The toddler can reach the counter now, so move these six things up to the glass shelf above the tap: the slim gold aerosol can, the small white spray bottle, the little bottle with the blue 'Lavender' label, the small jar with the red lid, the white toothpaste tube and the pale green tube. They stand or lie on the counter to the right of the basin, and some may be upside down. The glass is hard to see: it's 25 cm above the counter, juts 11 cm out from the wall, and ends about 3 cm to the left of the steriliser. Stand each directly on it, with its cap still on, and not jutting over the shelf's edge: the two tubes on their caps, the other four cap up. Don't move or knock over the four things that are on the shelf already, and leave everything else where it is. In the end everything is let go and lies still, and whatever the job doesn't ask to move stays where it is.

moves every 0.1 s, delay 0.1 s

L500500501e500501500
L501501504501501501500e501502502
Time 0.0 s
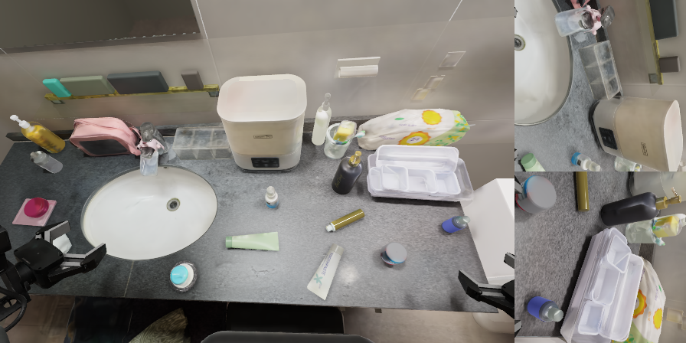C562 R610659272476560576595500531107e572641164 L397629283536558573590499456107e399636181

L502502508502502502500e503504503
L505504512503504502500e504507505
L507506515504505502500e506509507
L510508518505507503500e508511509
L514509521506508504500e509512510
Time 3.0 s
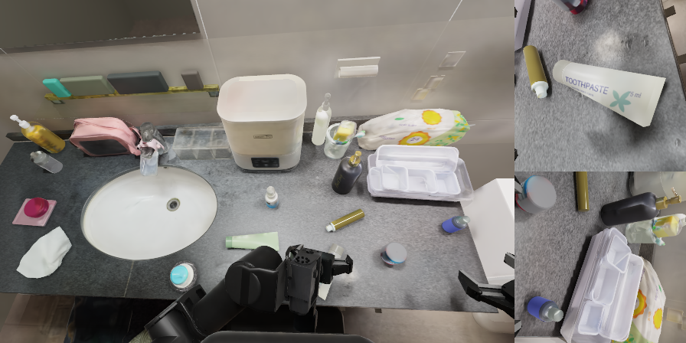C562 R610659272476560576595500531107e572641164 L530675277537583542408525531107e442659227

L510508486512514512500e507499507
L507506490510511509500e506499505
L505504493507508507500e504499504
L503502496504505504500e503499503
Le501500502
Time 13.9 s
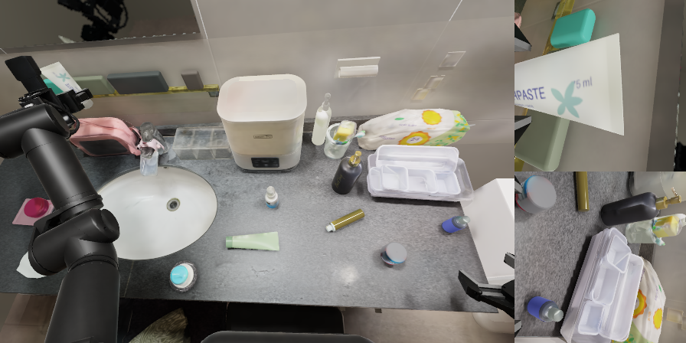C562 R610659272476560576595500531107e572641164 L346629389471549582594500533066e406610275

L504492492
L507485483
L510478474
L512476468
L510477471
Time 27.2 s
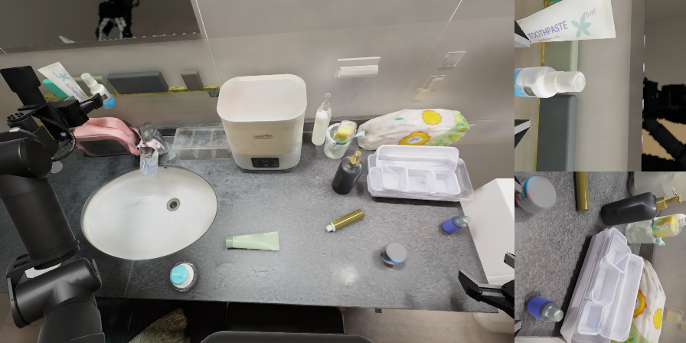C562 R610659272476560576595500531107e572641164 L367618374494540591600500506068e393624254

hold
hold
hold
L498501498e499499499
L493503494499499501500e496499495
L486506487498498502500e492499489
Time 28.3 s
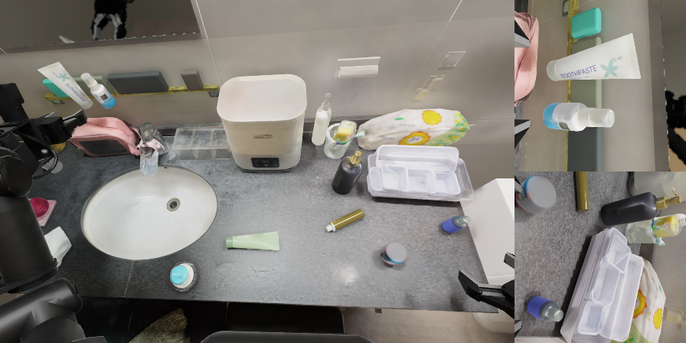C562 R610659272476560576595500531107e572641164 L355623361487546588599509510068e385623243

L474502463492498511500e479483466
L479498465491500512500e479477467
L486494469490502513500e480471470
L496491475490504514500e481466474
L507491482489506515500e484462479
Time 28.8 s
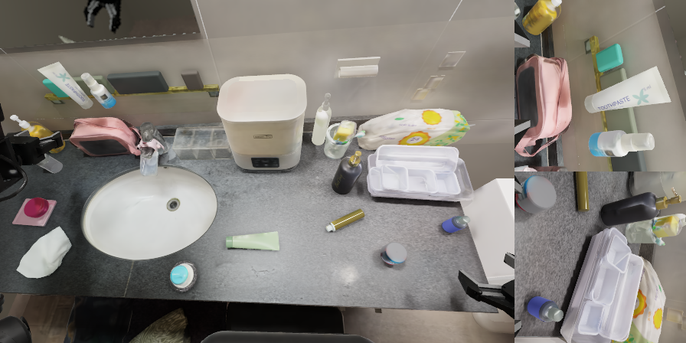C562 R610659272476560576595500531107e572641164 L344621345476554581595530508068e374611228

L519493489488509515500e487458487
L532498496487512514500e490456495
L544505502485514514500e493455505
L556514505484517513500e497457514
L567524505484519512500e501461521
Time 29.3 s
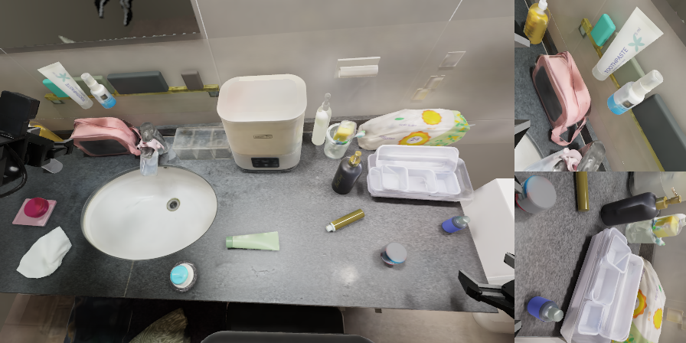C562 R610659272476560576595500531107e572641164 L359619341476565573583552481068e369591225

L577535503483520510500e505467529
L584545498482521507500e509473536
L587552490481522505500e512481540
L589558480481523504500e515489542
L590561470481523502500e518496543
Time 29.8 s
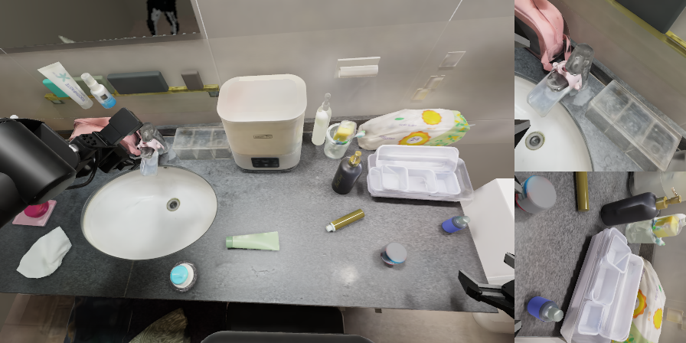C562 R610659272476560576595500531107e572641164 L400639339490582557560550438068e373576241

L588561460481522500500e519503542
L583557453481521499500e521510540
L578551447482520497500e521515536
L570544443483518496500e521518531
L562537443485516496500e520519527
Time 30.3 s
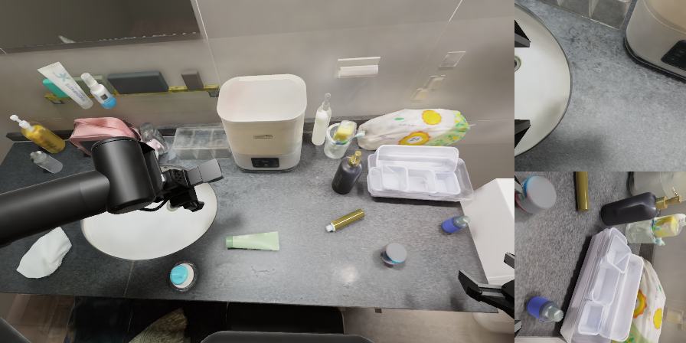C562 R610659272476560576595500531107e572641164 L441667315507596527530524408068e383579260

L553530446487514496500e519519523
L543523451488511496500e516518518
L534516460490509497500e513516513
L524510471494507498500e510512509
L514505482496504498500e505507505
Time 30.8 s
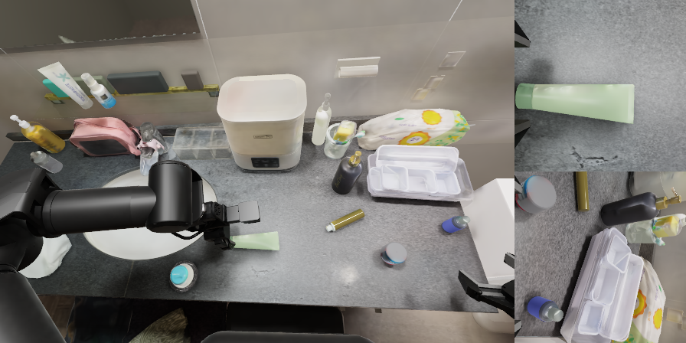C562 R610659272476560576595500531107e572641164 L464679291516599505511503401068e391587269

L505502493e502503501
L502500499
hold
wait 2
L502511502e504505503
L505536504500502500500e510517507
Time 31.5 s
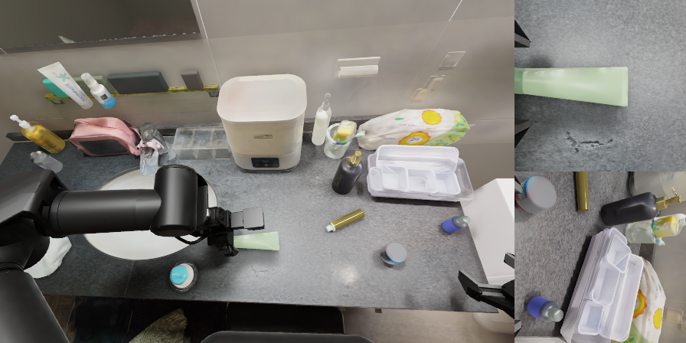C562 R610659272476560576595500531107e572641164 L466681288517598502509500400068e393589270

L504556501499505501500e514526509
L501550494498505501500e512523506
L499525494e505511502
L498507498
hold
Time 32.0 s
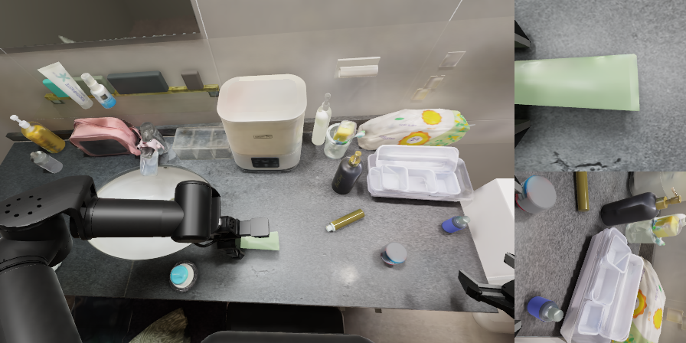C562 R610659272476560576595500531107e572641164 L468698288517599500503500400068e397597273

hold
hold
L500500501500500500460
L500500500500500500460
L500500500500500500460
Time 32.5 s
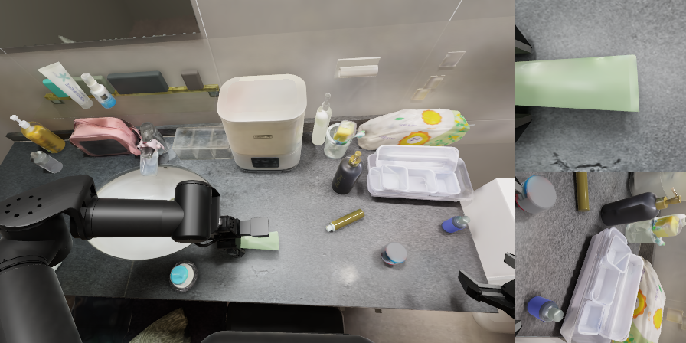C562 R610659272476560576595500531107e572641164 L468698289517599500503500400050e397597273

L500500500500500500460
L500500500500500500460
L500500500500500500460
L489491499
L479483498
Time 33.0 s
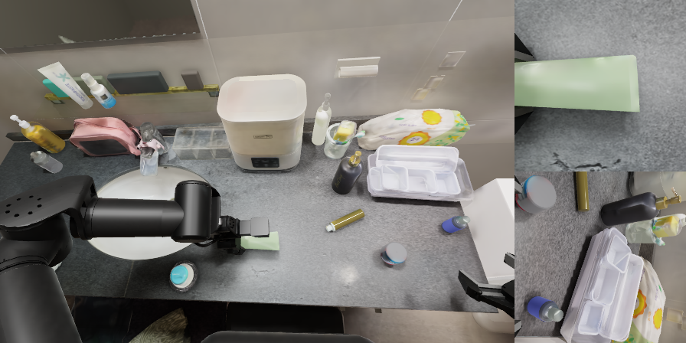C562 R610659272476560576595500531107e572641164 L467698288517599500503500400041e395596271

L469473499
L464468497
L462466498
L462467497
L462467498
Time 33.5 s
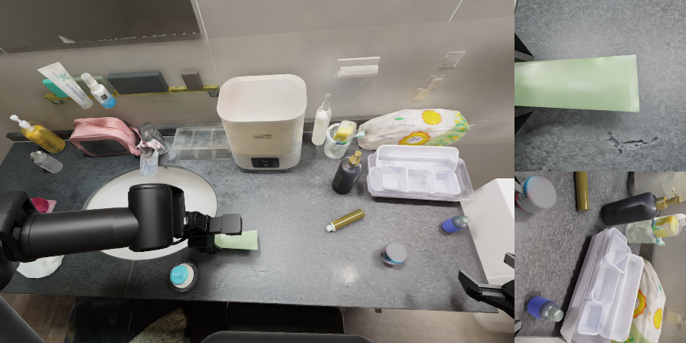C562 R610659272476560576595500531107e572641164 L450684287517599499503499400041e381587257

L462466497
L463466497
L464467497
L470472498
L475476499
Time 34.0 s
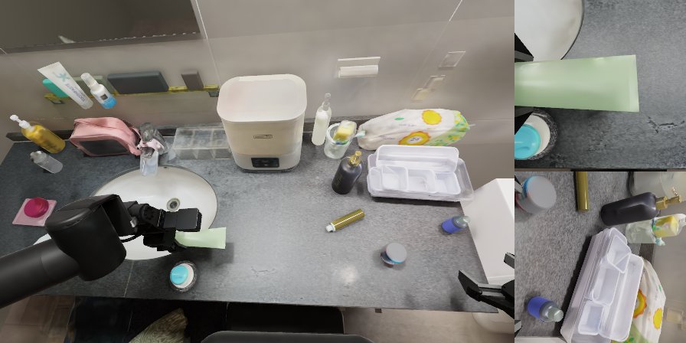C562 R610659272476560576595500531107e572641164 L430668285516599499502499400041e369587231

L487487500
L497495502
L501498501
hold
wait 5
L498499503502499500490e500501498
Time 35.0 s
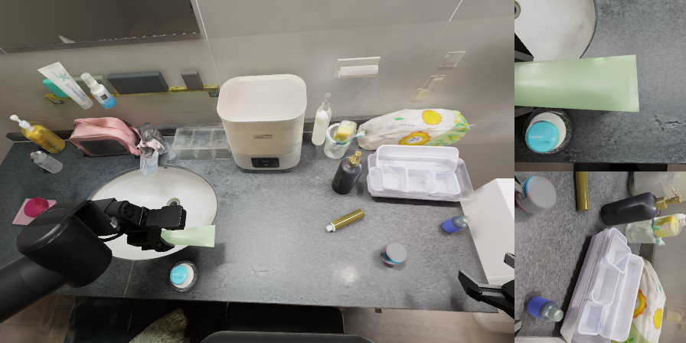C562 R610659272476560576595500531107e572641164 L425663285517599500503500400041e368591221

L493497513505496499490e500504494
L486494527510492497490e500508489
L478489541515488495490e501513484
L471484549519485494490e502519480
L465479556523483492490e505525479
